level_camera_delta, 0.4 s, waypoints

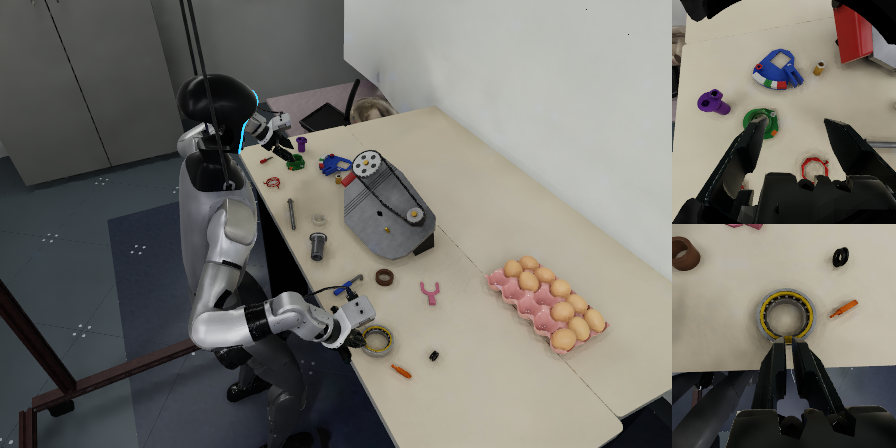R 52 828 549, 61 74 28, 40 1 -91, 7. L -135 780 1174, 71 70 10, 15 -1 -99, 66. Camera 863, 0 67 74, 100 0 0

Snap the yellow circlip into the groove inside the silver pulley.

R500504500500499499493 L500500500500500500499
